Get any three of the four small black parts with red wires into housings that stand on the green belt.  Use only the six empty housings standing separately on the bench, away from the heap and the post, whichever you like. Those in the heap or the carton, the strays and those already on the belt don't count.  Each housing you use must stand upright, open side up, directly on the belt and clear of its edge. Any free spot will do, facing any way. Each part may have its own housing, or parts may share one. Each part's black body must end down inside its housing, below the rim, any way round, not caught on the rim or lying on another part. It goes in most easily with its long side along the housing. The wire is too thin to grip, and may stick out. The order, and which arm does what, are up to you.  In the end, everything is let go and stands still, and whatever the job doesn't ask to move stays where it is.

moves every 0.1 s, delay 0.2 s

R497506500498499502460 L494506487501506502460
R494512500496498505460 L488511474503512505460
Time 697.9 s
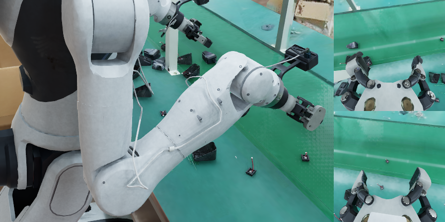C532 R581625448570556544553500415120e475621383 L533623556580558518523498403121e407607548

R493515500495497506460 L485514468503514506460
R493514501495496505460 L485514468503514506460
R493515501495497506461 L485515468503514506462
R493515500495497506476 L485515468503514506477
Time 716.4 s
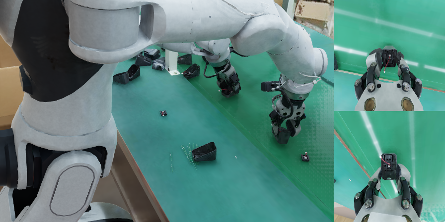C532 R584670485498598517599501510037e539563430 L559669554540587530560500420037e456604545

R499502503500500500520 L500503498499501500521e498505491
R499500503500500500520 L499502497498500500521
R499499503501500500517 L500500499500500500517
R500498503
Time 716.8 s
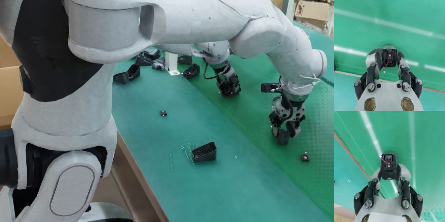C532 R584671485498599517599501510045e538564431 L559671554540587530560500420046e456605543

R500498502 L501499498
R502498502 L500499498
R501498501
R500498501
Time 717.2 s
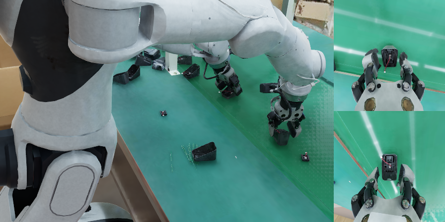C532 R584671486498598517599501510056e538564431 L559671554540587530560500420056e456606543

hold
R501498501
R501499501
R501499501
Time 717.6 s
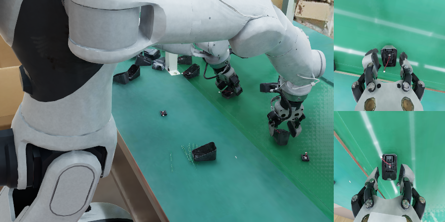C532 R584671486498598518599501510056e539563431 L559671553540587530560500420056e456605543

R501499501
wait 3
R500485501 L500486500
R500471501 L500471500
R508468491503504499482 L504470501
R514475479505507500482 L504478501
R513482476505507501489 L501487501e499503495
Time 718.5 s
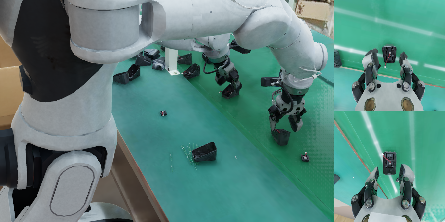C532 R584664486498598518600500509053e540558428 L558664553539587530560500420056e455605545

R515495475505508500500e508494469 L501486501e499504493
R514505473505507500500e507503470 L501488497
R512509474505507500500 L502488499
R505505486503504500500 L502491501
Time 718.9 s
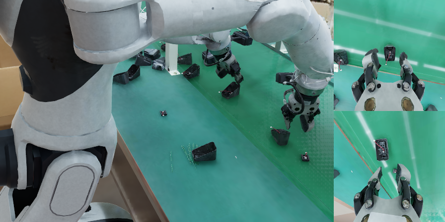C532 R590659476501597526600500499039e544551417 L558658553539587530560501420056e455605545

R503508491502503501500 L501493502
R504511492502504501500 L500493501e500503495
R505513489502504500500 L501493501e500503494
R504510492502503500500 L501495498
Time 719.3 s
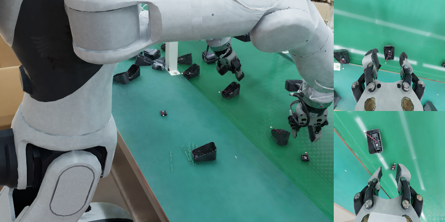C532 R593662470502595530600500493039e545553411 L559655553540587530560501420056e456604546

R503508492501503500500 L501496500
R502507494501502500500 L501496501
R502507494501502500500 L501495501
R502506494501502500500 L501495501
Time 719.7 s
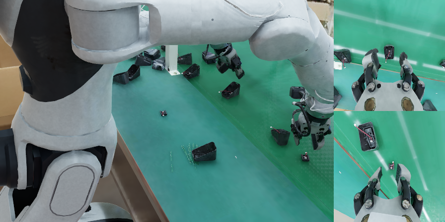C532 R595666467504594533599500489039e545556409 L559653553540587530560500420056e456605544

R503506494501502500500 L501496501e500503494
R502505495 L501497502e500504493
R501503497
hold
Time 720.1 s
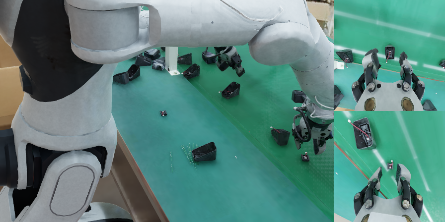C532 R596668465504594534599500487039e545557408 L559652554540586531560501420056e456605544

hold
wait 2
R500506500
R501510500
R500511501
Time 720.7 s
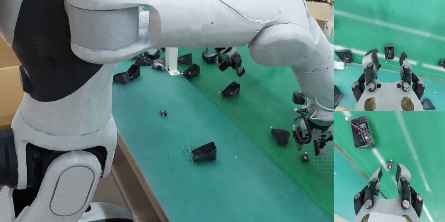C532 R596669465505594534599500486039e545558408 L559652553540587530560500420056e456605543

R500509501
R499505502501499500500
R499505502
R500506501
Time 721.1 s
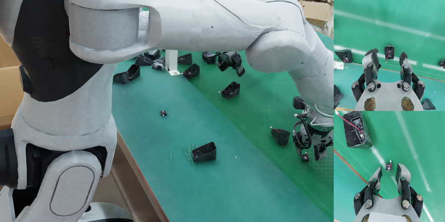C532 R596672464504594534599500486039e544561409 L559652553540587530560500420056e456605543

R500508501
R499506502
R499502502500500500461
R499500502500500500461
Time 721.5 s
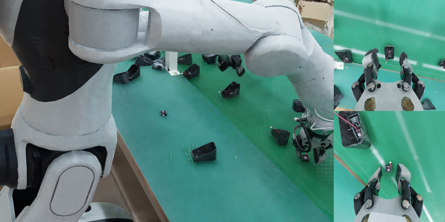C532 R597675464504594535599500486039e544564410 L559652553540587530560500420056e456605543

R500499502500500500476
R500499502500500500487
R500499502500500500487
R499499502500499500487
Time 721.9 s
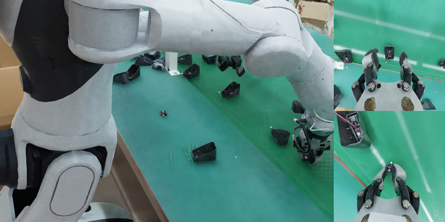C532 R596675464504594534599501487014e544564410 L559652553540587530560500420056e456605543

R499499502
R500500502
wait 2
R499500502
R499499502
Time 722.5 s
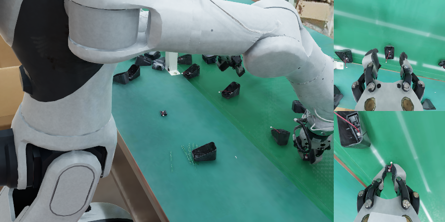C532 R597675464504594534599500487014e544564410 L559652553540587530560500420056e456605543

hold
hold
hold
hold
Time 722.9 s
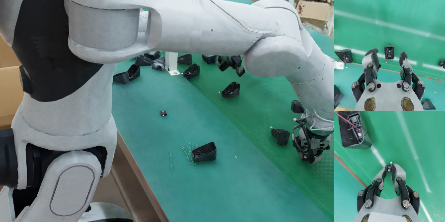C532 R596675465504594534599501487014e544563410 L559652553540587530560500420056e456605543

R500488500
R500477500
R496472499500493500490
R490472499500485500490
R486475498500482500490
R486477498501482500490
